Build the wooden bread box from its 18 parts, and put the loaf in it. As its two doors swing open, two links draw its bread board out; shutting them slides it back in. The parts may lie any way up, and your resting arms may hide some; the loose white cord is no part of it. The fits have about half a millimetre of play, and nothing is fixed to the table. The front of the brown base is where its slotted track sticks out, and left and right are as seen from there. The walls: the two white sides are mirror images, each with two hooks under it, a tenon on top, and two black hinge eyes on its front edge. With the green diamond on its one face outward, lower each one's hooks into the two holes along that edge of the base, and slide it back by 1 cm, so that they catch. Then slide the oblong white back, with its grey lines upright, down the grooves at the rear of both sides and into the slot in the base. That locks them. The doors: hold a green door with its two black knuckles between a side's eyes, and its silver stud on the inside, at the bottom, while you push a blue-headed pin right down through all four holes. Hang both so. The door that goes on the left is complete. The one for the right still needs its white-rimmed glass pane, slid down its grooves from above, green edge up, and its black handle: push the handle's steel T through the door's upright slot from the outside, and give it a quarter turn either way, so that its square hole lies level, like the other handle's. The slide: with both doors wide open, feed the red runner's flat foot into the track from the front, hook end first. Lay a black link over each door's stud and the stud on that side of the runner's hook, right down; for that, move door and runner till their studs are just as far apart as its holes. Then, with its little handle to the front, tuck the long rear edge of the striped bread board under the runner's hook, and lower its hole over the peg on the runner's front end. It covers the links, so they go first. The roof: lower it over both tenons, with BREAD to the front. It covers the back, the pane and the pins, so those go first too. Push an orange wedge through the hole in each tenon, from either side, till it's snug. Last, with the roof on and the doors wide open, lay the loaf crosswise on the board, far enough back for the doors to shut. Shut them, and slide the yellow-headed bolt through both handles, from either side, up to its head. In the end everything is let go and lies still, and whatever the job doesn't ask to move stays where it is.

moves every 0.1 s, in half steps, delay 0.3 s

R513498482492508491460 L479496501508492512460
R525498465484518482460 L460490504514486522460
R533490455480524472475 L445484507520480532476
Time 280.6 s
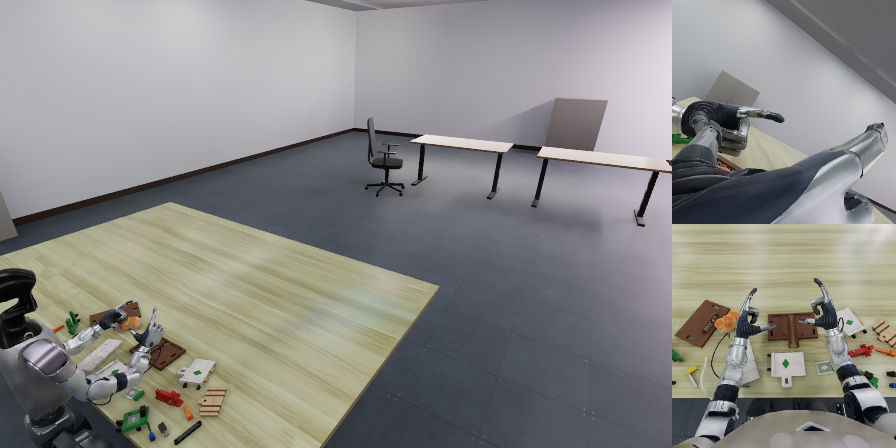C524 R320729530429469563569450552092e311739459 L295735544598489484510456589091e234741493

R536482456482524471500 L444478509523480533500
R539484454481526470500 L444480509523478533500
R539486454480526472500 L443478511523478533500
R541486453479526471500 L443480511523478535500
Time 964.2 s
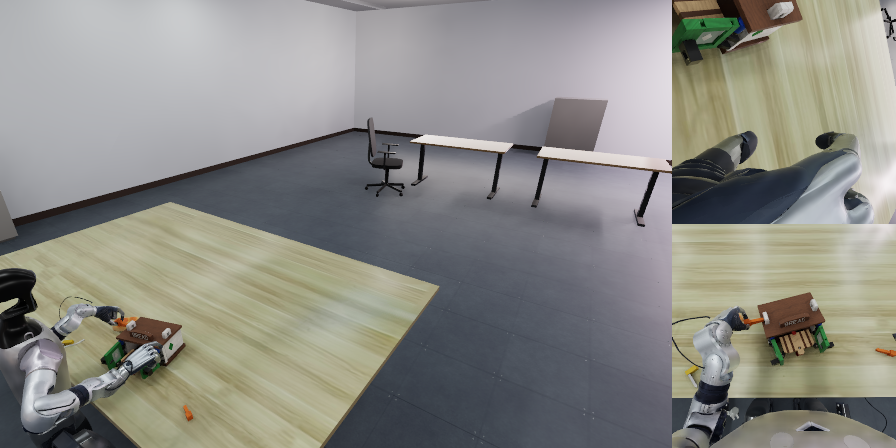C524 R354726482515562577554430546042e324701407 L280748550549586489520501598017e233739501

L514502496
L514502496
L510502496
L507500496
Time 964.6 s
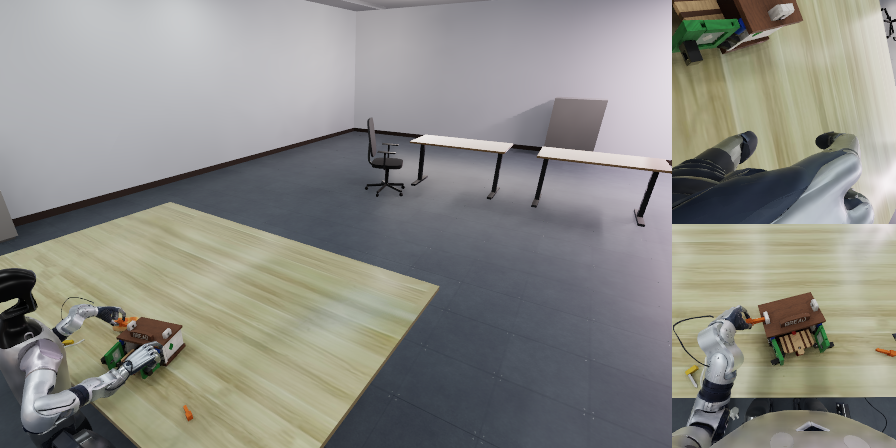C524 R354726482515562577554430546042e324701407 L281748550549586489519501598017e235739501

L502502496
L502502496
L502502496
L502502496
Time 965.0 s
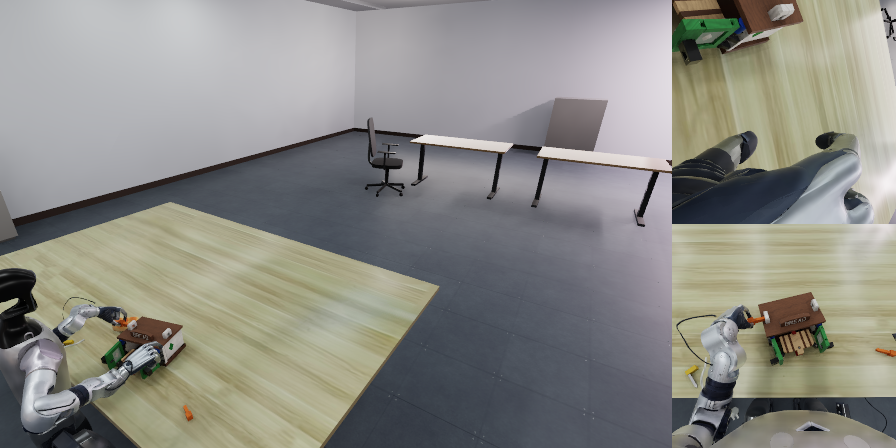C524 R354726482515562577554430546042e324701407 L283748550549587490519501598017e236739501

L502502496
L502502496
hold
L500500500500500500516
L498500504500500500516
L499500506502500499509
L495498508
L495496508
L495498508
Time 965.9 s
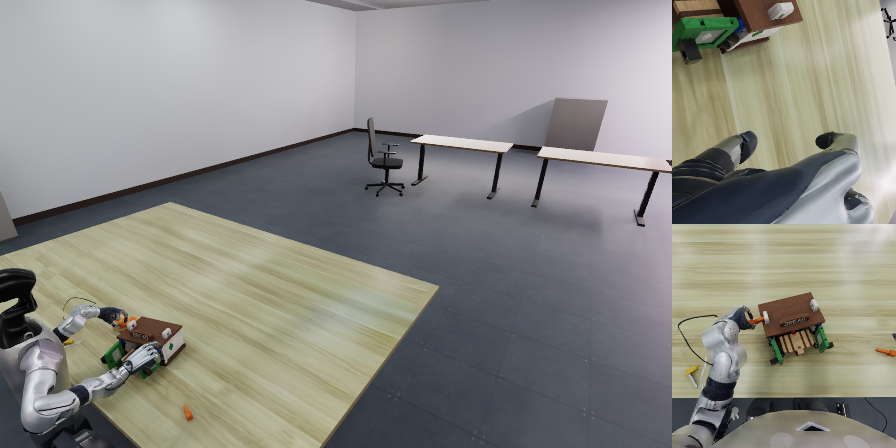C524 R354726482515562577554430546042e324701407 L283749549549587488520502598025e236739501

L495498508
L495498508
L496498505
hold
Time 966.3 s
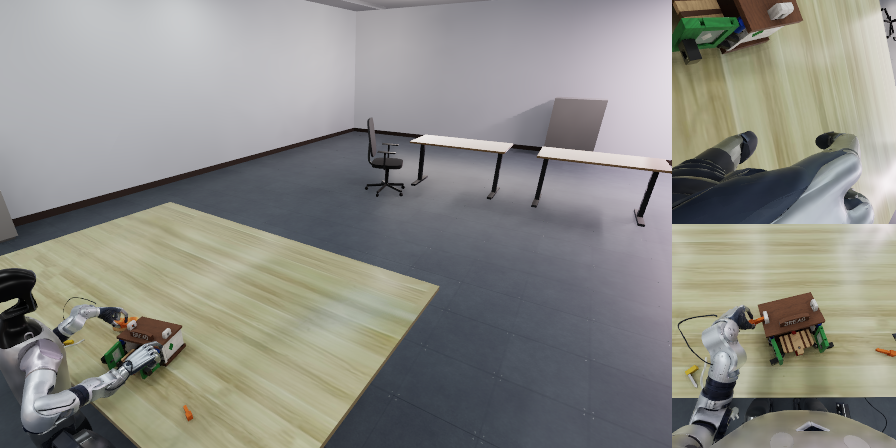C524 R354726482515562577554430546042e324701407 L283749550549586488520502598026e236739501

hold
hold
hold
hold
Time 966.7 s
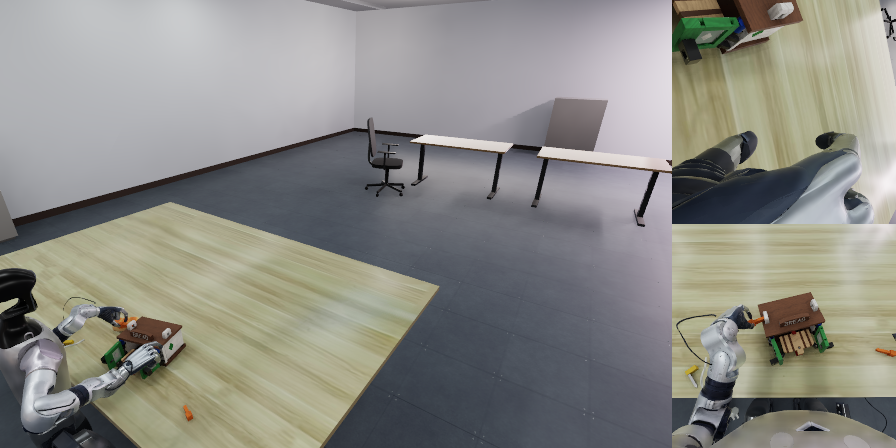C524 R354726482515562577554430546042e324701407 L283748550549586489520501598026e235738502

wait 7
L494480499
L489462498
L485444498
L482440497502498496500
L475446483504496481472
L469454470507494467472
L470460464508496457493
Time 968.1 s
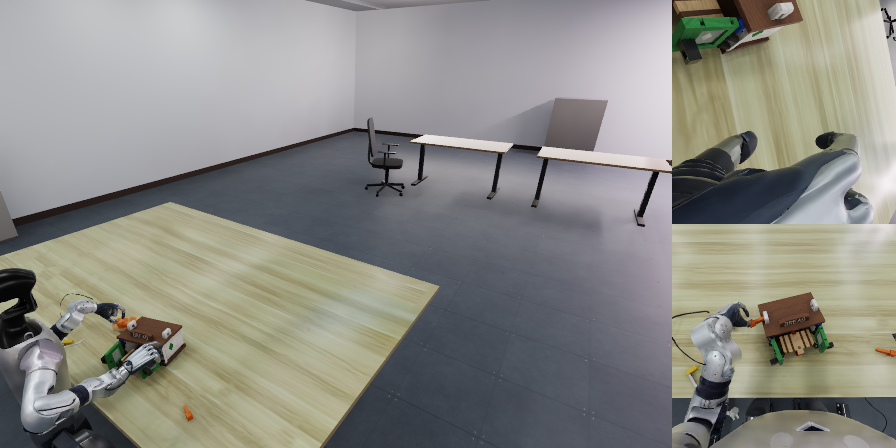C524 R354726482515562577554430546042e324701407 L281742550549586488520502598026e234738503

L476460466509498454500
L479466475510498453500
L483472477510498453500
L490484488510498453500
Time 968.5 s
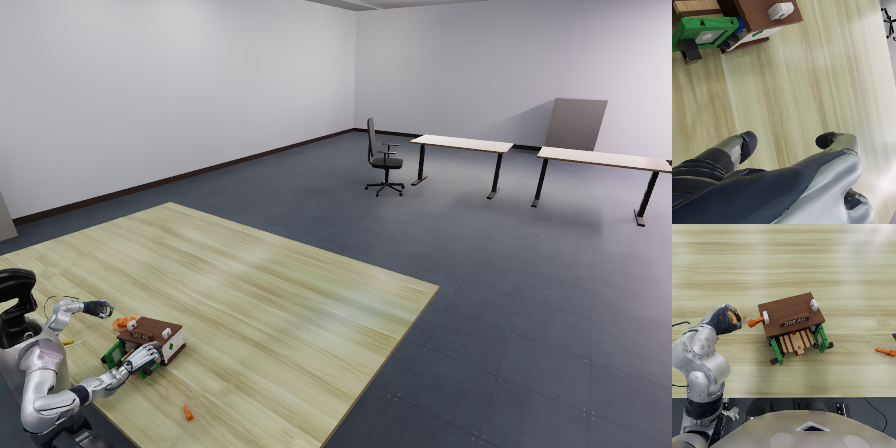C524 R354726482515562577554430546042e324701407 L275735545566575494515495599000e230739495

L495490492512500452500
L501504502512500452500
L505516508510500453500
Re500500500 L505512508507500470500e507498477
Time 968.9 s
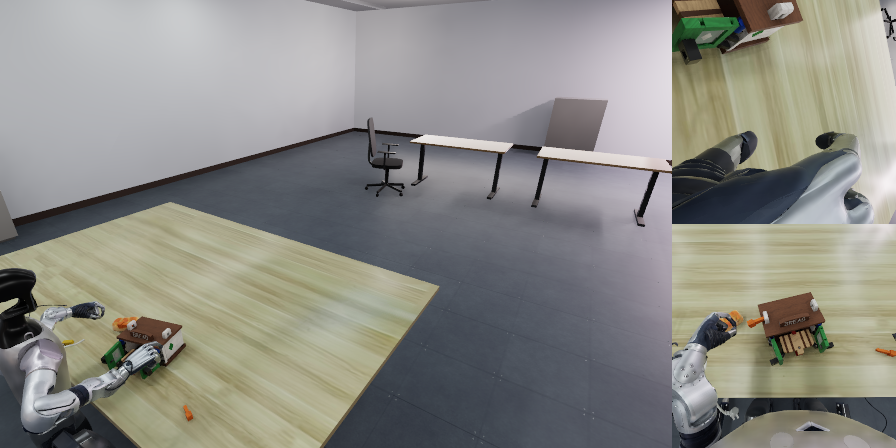C524 R354726482515562577554430546042e324701407 L271733542584554500509486599000e228740483

L509520513506500468500
L513530520505500463500
L518548529505500456500
L518548529506500461500
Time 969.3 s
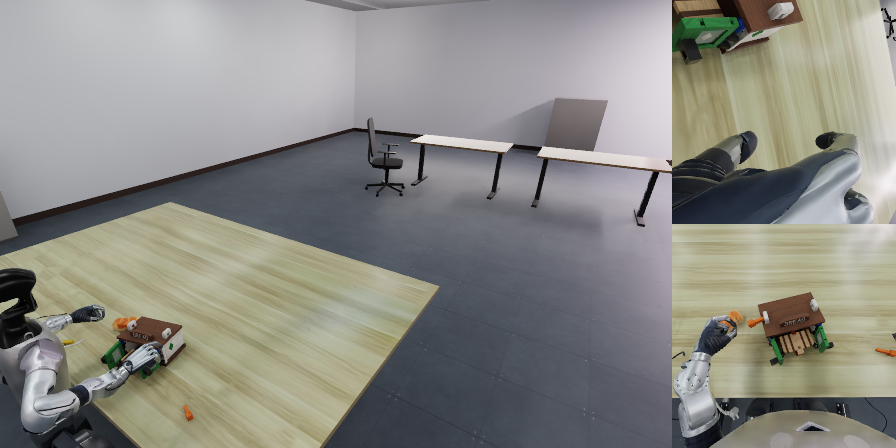C524 R354726482515562577554430546042e324701407 L272735544594535503504479598000e229740477

L514542522503498467500
L511534517503498475500
L509528513503500479500
L508524512501500483500
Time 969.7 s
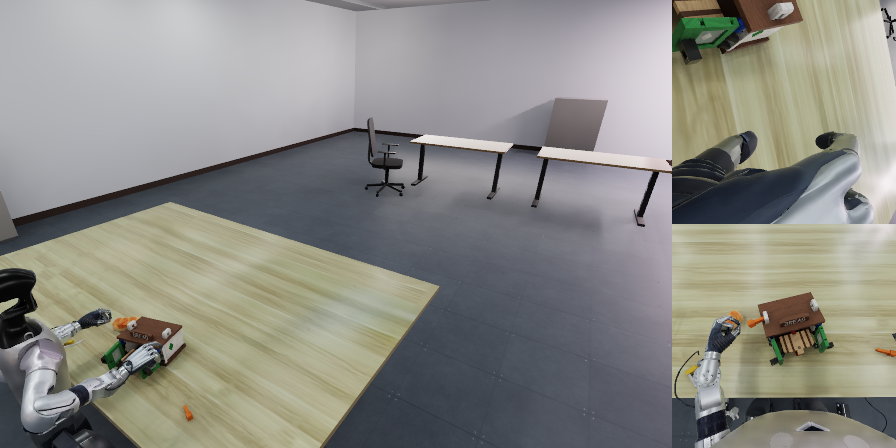C524 R354726482515562577554430546042e324701407 L275743549599514505499476597000e231741480

L505520508500500486500
L504516507501500487500
L504514507501500487500
L504514507500500488500
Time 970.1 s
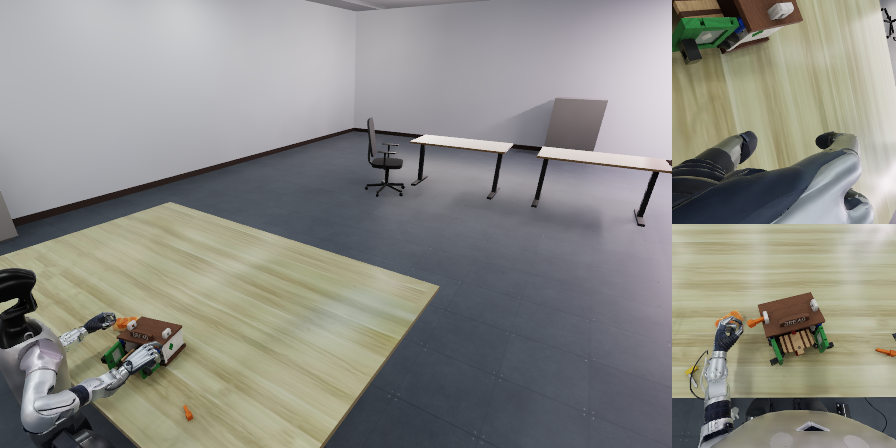C524 R354726482515562577554430546042e324701407 L276747552600505506496475597000e233741484

L504514507501500490500
L505510504500500493500
L503504501
hold
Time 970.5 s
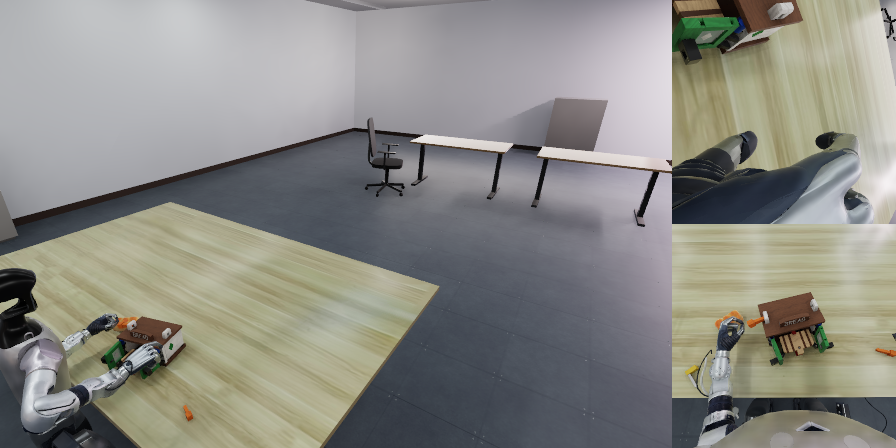C524 R354726482515562577554430546042e324701407 L277750554600498506494475597000e234741488

hold
hold
hold
hold
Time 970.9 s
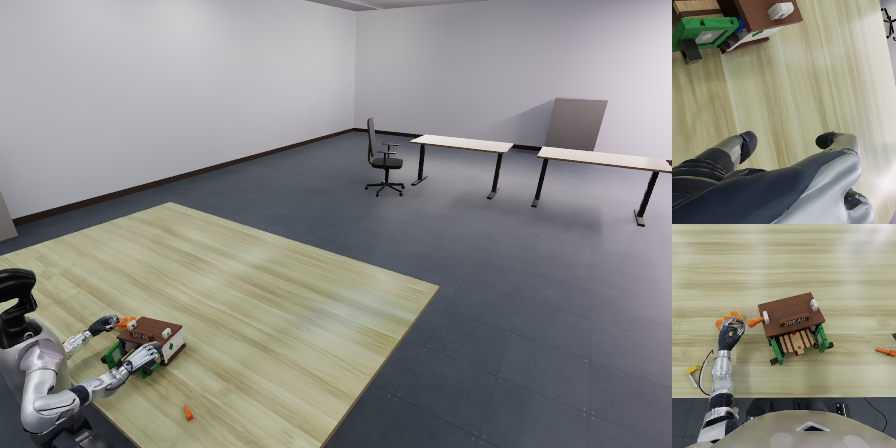C524 R354726482515562577554430546042e324701407 L277751554600497506493475596000e235741490

hold
hold
L508500497
L516498495
L520496494
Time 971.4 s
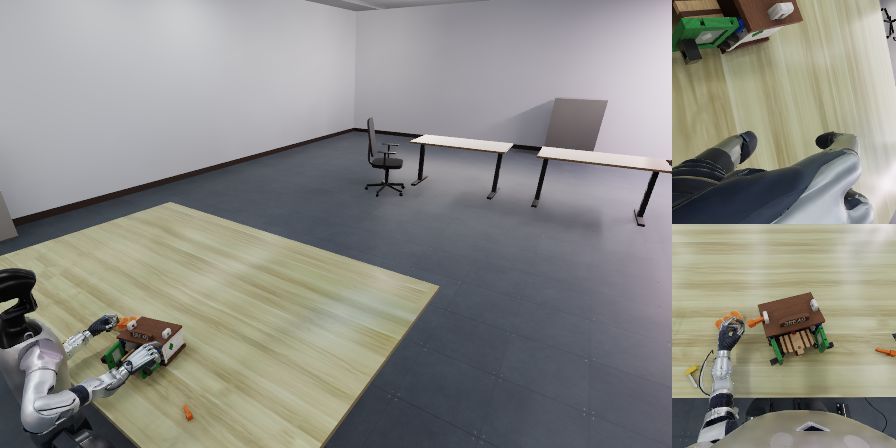C524 R354726482515562577554430546042e324701407 L277750554600496507493475596000e235741490

L522494493
L520494494
L520492494
L519492493
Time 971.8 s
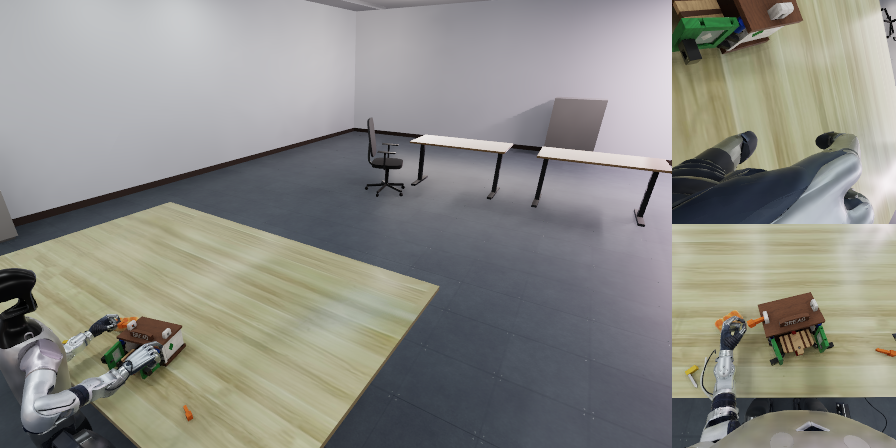C524 R354726482515562577554430546042e324701407 L279750553600494507492476597000e236742489

L521492492
L521494492
Re500500500 L518498491e501500497
L516498492
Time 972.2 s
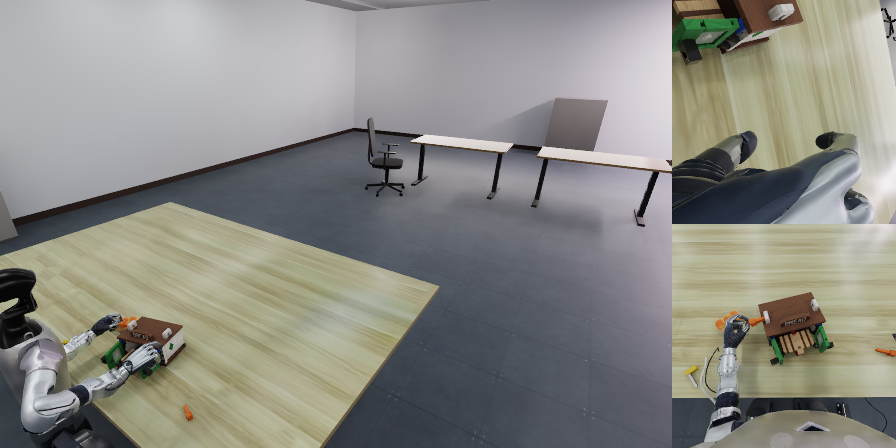C524 R354726482515562577554430546042e324701407 L282748553599494508490476597000e237742487

L515500493
L517500494
Re500500500 L513502494e498500501
L516502492
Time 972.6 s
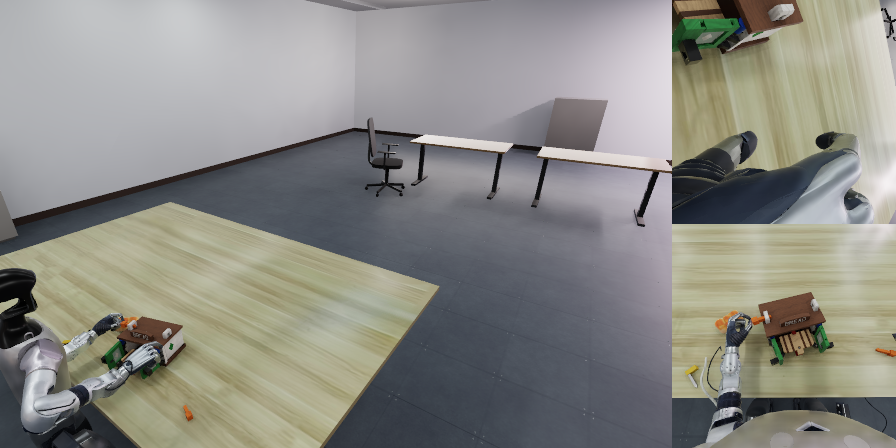C524 R354726482515562577554430546042e324701407 L284747552600494508491475597000e238742487

L518502491
L513502494
L510502494
L508502495
